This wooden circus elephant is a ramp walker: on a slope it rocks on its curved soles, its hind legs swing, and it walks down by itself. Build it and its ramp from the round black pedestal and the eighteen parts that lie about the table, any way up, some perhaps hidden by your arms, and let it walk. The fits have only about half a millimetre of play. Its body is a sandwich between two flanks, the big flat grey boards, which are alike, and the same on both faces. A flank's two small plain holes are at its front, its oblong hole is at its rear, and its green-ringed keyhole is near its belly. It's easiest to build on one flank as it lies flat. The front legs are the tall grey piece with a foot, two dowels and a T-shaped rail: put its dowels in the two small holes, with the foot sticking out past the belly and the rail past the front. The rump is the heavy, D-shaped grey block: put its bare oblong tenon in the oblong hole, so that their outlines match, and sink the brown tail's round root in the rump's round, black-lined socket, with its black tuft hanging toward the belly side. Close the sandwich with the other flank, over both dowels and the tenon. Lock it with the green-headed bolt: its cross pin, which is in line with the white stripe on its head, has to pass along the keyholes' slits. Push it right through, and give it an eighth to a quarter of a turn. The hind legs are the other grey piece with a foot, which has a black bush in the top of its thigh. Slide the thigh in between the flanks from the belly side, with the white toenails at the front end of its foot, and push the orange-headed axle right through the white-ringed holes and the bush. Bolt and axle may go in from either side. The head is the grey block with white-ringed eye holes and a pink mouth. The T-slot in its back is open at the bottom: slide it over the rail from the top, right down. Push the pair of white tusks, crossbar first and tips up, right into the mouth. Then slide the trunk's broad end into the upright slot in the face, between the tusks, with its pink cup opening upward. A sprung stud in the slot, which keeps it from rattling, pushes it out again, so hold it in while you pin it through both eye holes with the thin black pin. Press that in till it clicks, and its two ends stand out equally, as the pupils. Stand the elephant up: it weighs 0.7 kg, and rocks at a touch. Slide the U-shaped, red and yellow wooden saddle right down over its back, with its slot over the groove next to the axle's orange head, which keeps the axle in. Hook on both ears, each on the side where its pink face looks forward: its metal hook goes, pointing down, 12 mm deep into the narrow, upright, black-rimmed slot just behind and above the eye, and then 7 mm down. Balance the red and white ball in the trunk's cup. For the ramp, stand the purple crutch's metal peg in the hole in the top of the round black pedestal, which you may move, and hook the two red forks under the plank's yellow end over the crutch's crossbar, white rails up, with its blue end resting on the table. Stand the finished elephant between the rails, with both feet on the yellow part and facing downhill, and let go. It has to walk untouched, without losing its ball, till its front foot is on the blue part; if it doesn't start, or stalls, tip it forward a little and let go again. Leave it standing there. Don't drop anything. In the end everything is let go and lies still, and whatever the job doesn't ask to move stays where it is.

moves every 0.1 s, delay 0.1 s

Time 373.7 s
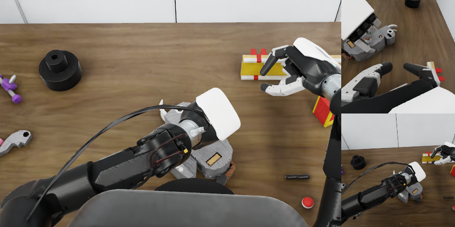C558 R533687383422561508505493600021e552690298 L502704361483596520583503556085e430674315

hold
L500500500500500500490
L500500500500500500490
hold
hold
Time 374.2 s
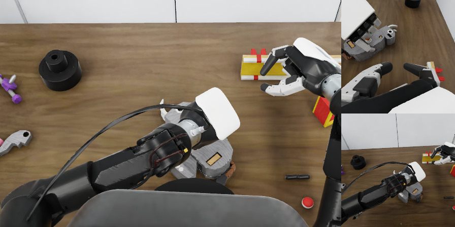C558 R533687383422561508505493600021e552690298 L502704361482596520583504556076e430674315

hold
hold
L500500500500500500487
L500500500500500500487
L500500500500500500489
L500500500500500500489
L500500500500500500489
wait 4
L500497497501508499490
L500495495501516499490
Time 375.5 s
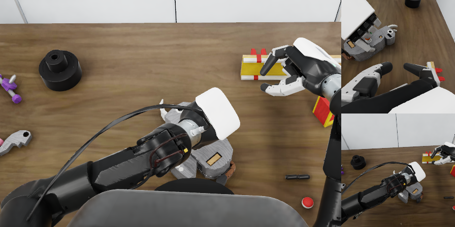C558 R533687383422561508505493600021e552690298 L502704361483596521584503554076e428673315

L497496493501519500490
L494497492501519500490
L493498492501519500490
L492498493501520500490
L492498494502520500490
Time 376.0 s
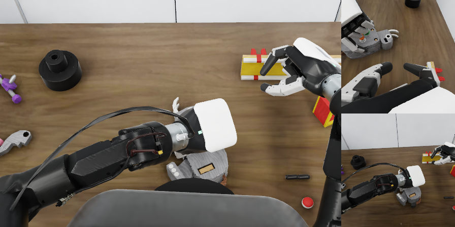C558 R533687383422561508505493600021e552690298 L501704356492597525598502522076e419667316

L492498494502519501490e478468512
L492498494501519501490e481463514
L491498494501520502490
L491498495501519501490
L492498495501519501490
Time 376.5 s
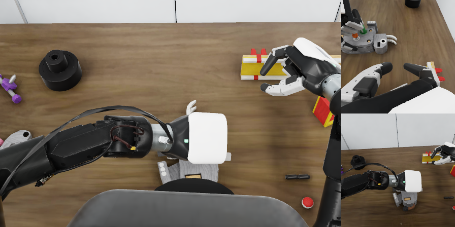C558 R533687383422561508505493600021e552690298 L499704351500596527600502491076e412656320

L493499496501517501490e496455518
L492499497502516502490
L493499499502513502490
L493499498502512501490e505467512
L493498497501514501490
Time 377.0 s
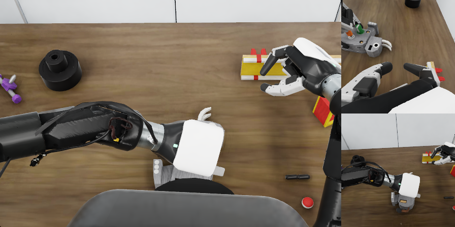C558 R533687383422561508505493600021e552690298 L498704347509596526593501463076e412641326

L493499498502513502490
L495499501501507501490
L498499503
L499499503
L499499503
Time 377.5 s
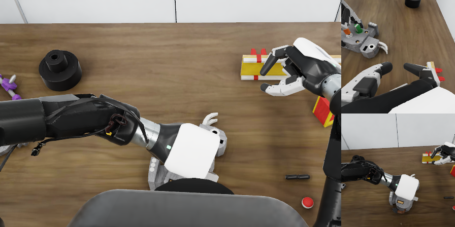C558 R533687383422561508505493600022e552690298 L496704346512596525588502452076e414634329

L499499503
L499499503
L499499502
L499499502
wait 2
L500499501501499500527
L500499500500499500527
L501499500500500500513
L501500498
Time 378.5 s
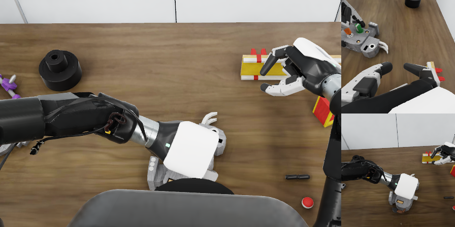C558 R533687383422561508505493600022e552690298 L496703347511596526588503453089e414633329

L501501497
L501501498
L500501498
L499488495
L498474492
L498478494
L498488500e499485501
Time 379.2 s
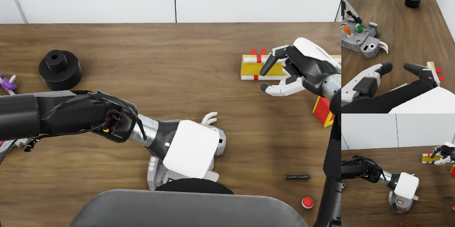C558 R533687383422561508505493600022e552690298 L496697345512596526588502452089e413630329

L499498501e501492501
hold
hold
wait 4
R506506488499500497500
R511512475499500494500
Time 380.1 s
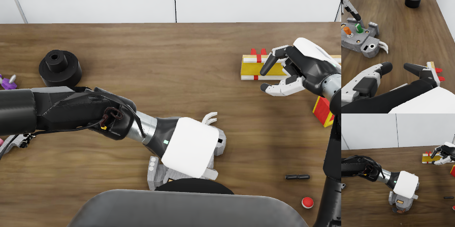C558 R534687382422562508504493600022e553691296 L495697345511596526588503452089e412627329

R514516470498500492500
R515518468498499491500
R514517467498499490500e521512472
R514516468498499490500e523511472
R514518467498499490500
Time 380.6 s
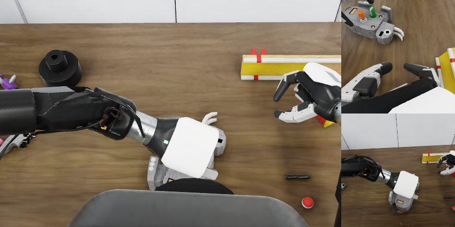C558 R541694368432573506503495600022e558696286 L495697345511596526588503452089e412627329

R514518466498499490500
R514517467497500491500
R514517468497499491500e520506470
R512516470498499491500e522504470
R511515473498499492500
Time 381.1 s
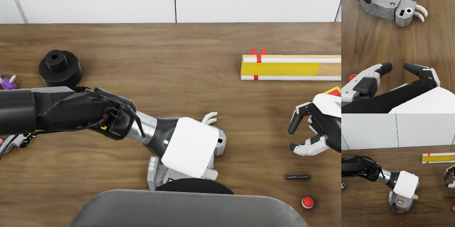C558 R547701353443582502502499600022e565700274 L495697345511596526588503452089e412627329

R508511478499499494500
R505511484499500495500
R502512488499500496500
R499511490e505501486
R499509492500499498500e506500488
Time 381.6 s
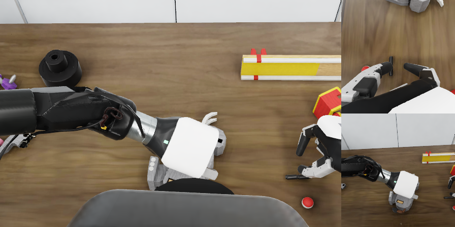C558 R549706346449586501502500600022e568701266 L495697345511596526588503452089e412627329

R500508493
R499507494499500498500
R499506494
R499506494
R499505496
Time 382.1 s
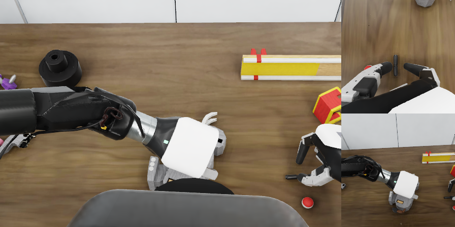C558 R550709343451587500502501600022e569701262 L495697345511596526588503452089e412627329

R499503498
hold
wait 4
R496505500499499499500
R495509500
R493510500498499500500
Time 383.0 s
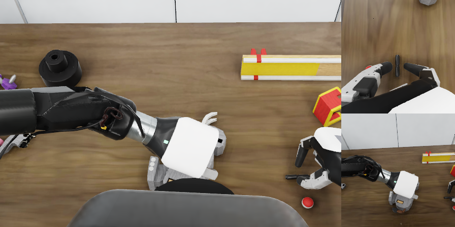C558 R548710343452588499501501600022e568701261 L495697345511596526588503452089e412627329

R495509499
R496507500
R497507500498500499500
R497508500
R498506500499500500490
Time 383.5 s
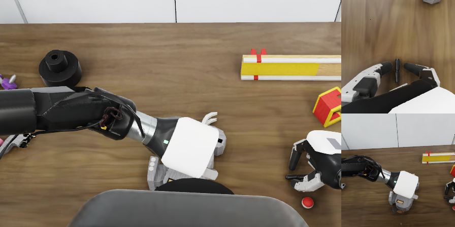C558 R547714342452588497500503600022e567702260 L495697345511596526588503452089e412627329

R499504500499500500490
R500503500499500500489
R500503500499500500494
R500502500500500500493
hold
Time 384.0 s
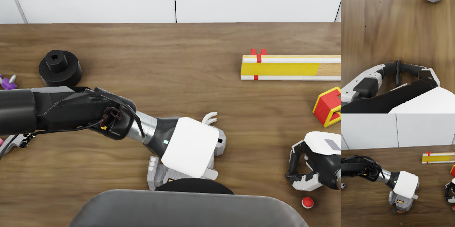C558 R546715343452588497500503600005e566702260 L495697345511596526588503452089e412627329

R500502499
R501503498
R501503498
R501503498
R500503498
R500503499
R500502499
R500502499
R500502499
R500502499
R500502499
R500502499
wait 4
R501499499501501500528
R501497499504501501528
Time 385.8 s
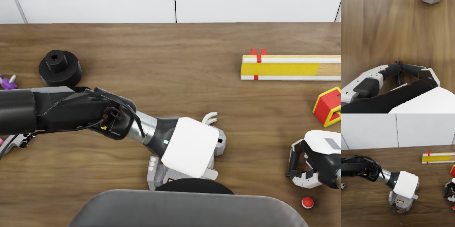C558 R546714343452588498501502600006e567702260 L495697345511596526588503452089e412627329

R509483499503501501519
R517468500502500500506
R514470504
R509477510506501499500
R501486507504500500500
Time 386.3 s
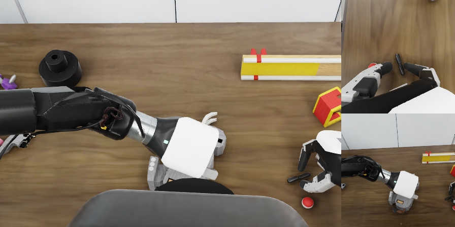C558 R551710341452588498502503600021e570701260 L495697345511596526588503452089e412627329

R498489505503500501500
R498489506504500501500
R498489506504500500500
R499492505503500500500
R500495503
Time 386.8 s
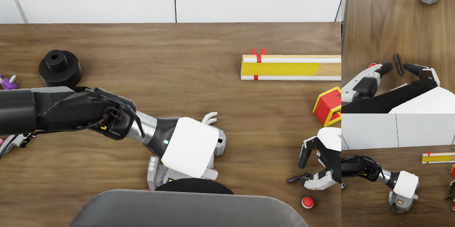C558 R550708342452588499501502600021e570701261 L495697345511596526588503452090e412627329

R501498502
hold
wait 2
R498499499502495494500
R496500499503491488500
R495500498503489485500
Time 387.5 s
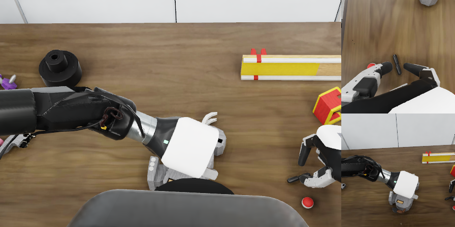C558 R550707342458591499497500600021e572700262 L495697345511596526588503452090e412627329

R494500498503488485500
R494500498503488484500e520491507
R494500497503488484500e522490508
R494500497503488484500
R495500498504488484500
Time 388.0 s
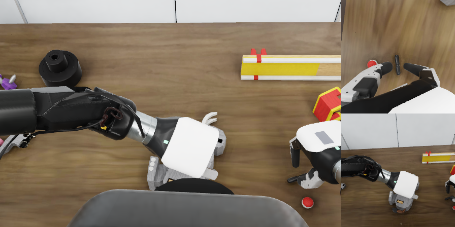C558 R548707342482598498478498598021e579697265 L495697345511596526588503452090e412627329

R495503498503489486500
R495506497501491489500e514492506
R496508497501493490500e515492505
R499505499501496493500
R499502499500498497500
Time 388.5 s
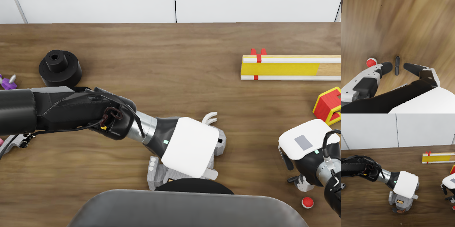C558 R546709341500600499466501594021e583694268 L495697345511596526588503452090e412627329

hold
hold
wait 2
R501506500
R501510500
R501512499498500500500
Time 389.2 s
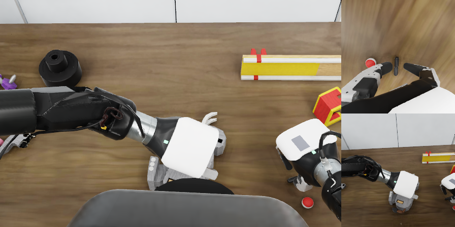C558 R546709342501600501465499594021e584694268 L495697345511596526588503452090e412627329

R501513497
R500511498
R499510498e504499497
R500510498e505498497
R501509498
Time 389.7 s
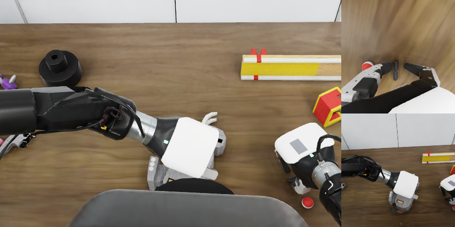C558 R546713341501600499464501593021e584694266 L495697345511596526588503452090e412627329

R501508498
R501506498
R501505498
R501505498
R501505498
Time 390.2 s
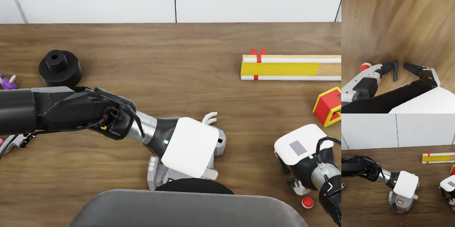C558 R546714342501600500464500593022e584694266 L495697345511596526588503452090e412627329

R501505498
R501504498
R501504498
R501504498
R501504498
R501504498
R501504498
R501504498
R501503499
R501503499
R501503499
R501503498
R500502498
R500500498
R501501498498501500490
R501503498498501500490
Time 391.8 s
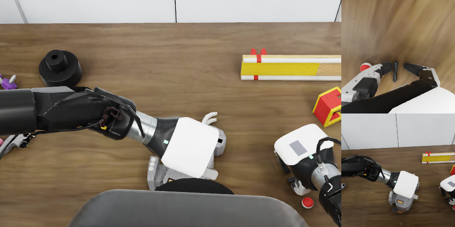C558 R546714342501600500465500594022e585694265 L495697345511596526588503452090e412627329

R501503498498501500489
R501504499499500500492
R500502499499500500492
hold
hold
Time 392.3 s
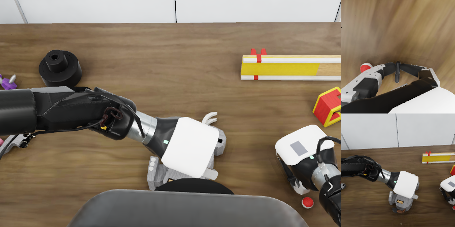C558 R547715341501600499465501594008e584694265 L495697345511596526588503452090e412627329

hold
hold
hold
hold
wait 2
L490488501499492498475
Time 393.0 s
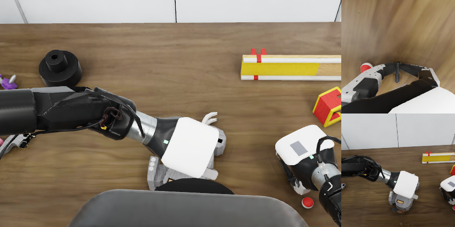C558 R547715341501600498465502594008e584694266 L495697345511596526588503452090e411627328

L480477503498485495475
L472476505499481494488
L470482505499480494500e467481480
L470488502497480494500e471483480
L469490502497481495500
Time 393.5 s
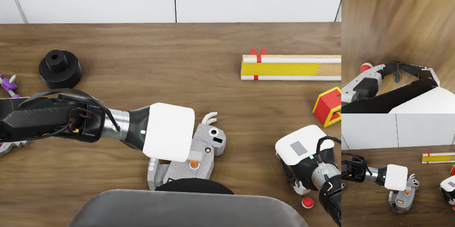C558 R547715341501600498465502594008e584694266 L485688348513596525598492480069e398622321

L471491502498481495500
L470493502497481495500
L471494501497481494500
L471494502497480494500
L471495502497480494500
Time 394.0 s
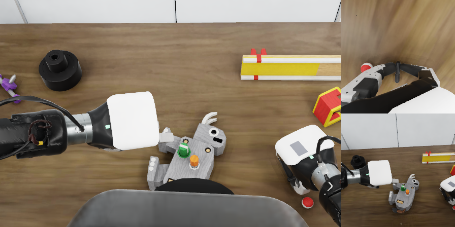C558 R547715341501600498465502594008e584694266 L472683350514596526598482513069e387620311

L472496502497481494500
L472497502497481494500
L472498501497480494500e481513473
L472499501497480495500e482516472
L472499501496480494500
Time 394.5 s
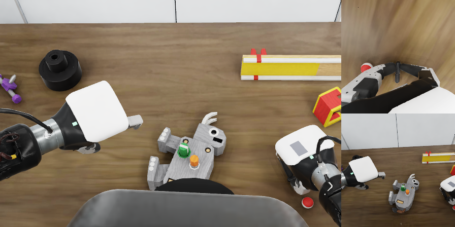C558 R547715341501600498465502594008e584694266 L460681352515595527588474541069e378623301

L472500501496481493500
L472500502497481494500
L472501502498480494500e488545463
L473502501497480493500e492562457
L473504500497479491500
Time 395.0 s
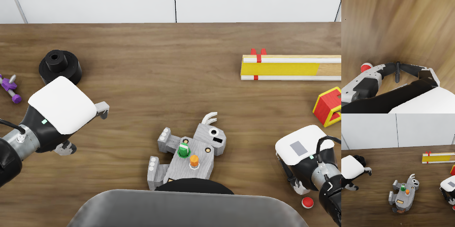C558 R547715341501600498465502594008e584694266 L446680355515595528566469569069e373636288

L472505500497479491500
L473506500496479491500
L473505501497479492500e522562471
L474504502497479491500
L476505502498480491500
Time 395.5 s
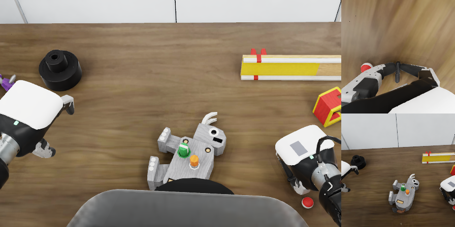C558 R547715341501600498465502594008e584694266 L432682357516595528535468588069e378663274

L476506502498480492500
L475507503498480491500
L475508503497480491500
L473508503497480492500e537535499
L475509503497480492500e538532502
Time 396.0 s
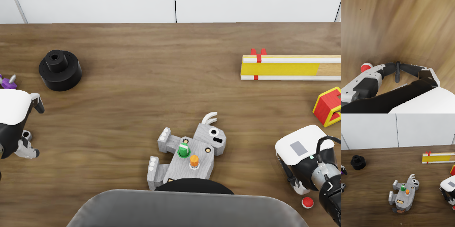C558 R547715341501600498465502594008e584694266 L419684359516594530501469595069e391681270

L476510503498480491500
L477511503498481491500
L475512503498480492500
L475512504497480492500e536518514
L477513505497481492500
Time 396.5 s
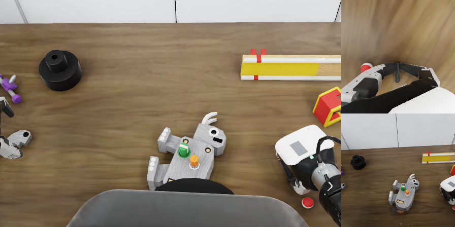C558 R547715341501600498465502594008e584694266 L406689360516594532466475591069e406691273

L478514505498481492500
L477516505498481492500e534509518
L478519504498481491500
L481519504498484492500
L487515503498488494500
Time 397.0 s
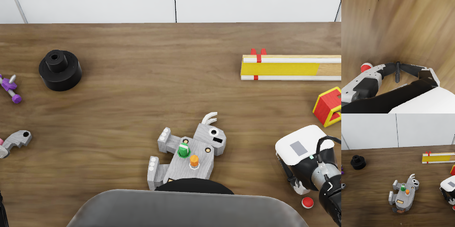C558 R547715341501600498465502594007e584694266 L395697362516593533438484577069e420695279

L492513504499492496500e525503513
L496513504500495498500e526503511
L499514504500497498500
L499513502499497498500
L498510501499497499500e519501508
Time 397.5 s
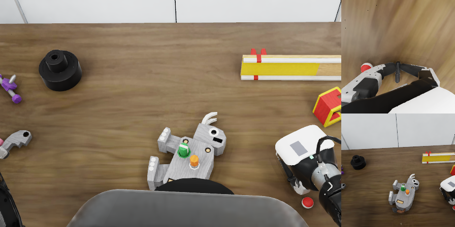C558 R547715341501600498465502594007e584694266 L392702363516593533431486571069e428696283

L498509501e522500510
L501509503500498498500
L500509502
L498507501500498499500
L499504500e515499508
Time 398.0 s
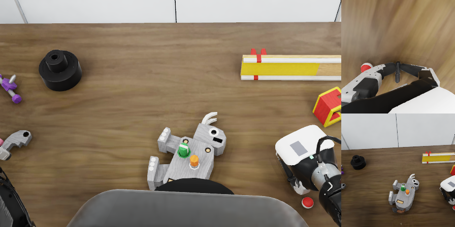C558 R547715341501600498465502594007e584694266 L391706364516593534429487569069e435696286

L500503500e514498508
L502501501
hold
hold
hold
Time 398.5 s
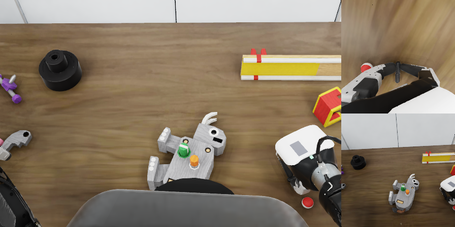C558 R547715341501600498465502594007e584694266 L391706364516593534428488568069e438696287

hold
L500505501
L501509503
L502511503e514498506
L503510503e516498508
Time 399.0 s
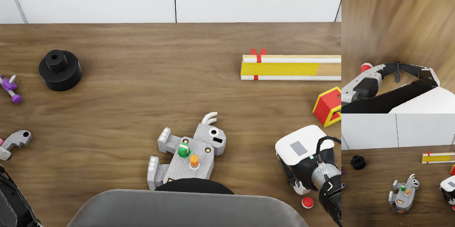C558 R547715341501600498465502594007e584694266 L390708365515593534428487568069e439696287

L503506503
L503505503
L501506502500499500500
L501508502e509498504
L501506501499499500482e509498504
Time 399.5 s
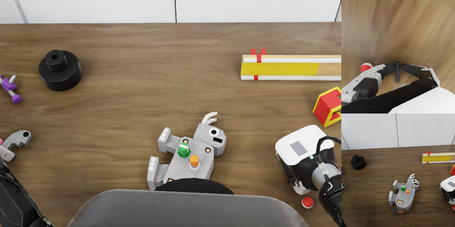C558 R547715341501600498465502594007e584694266 L391711366515593534428487568069e443695289

L502504501500500499482
L502504500500500499483
L500502500500500500492
hold
hold
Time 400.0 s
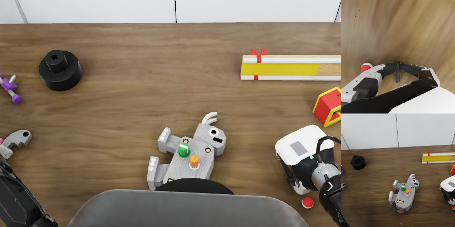C558 R547715341501600498465502594007e584694266 L391712366515593534427487568044e445695289

hold
hold
L501500500500500499486
L501500500500500499486
L500500500500500500489
L500500500500500500489
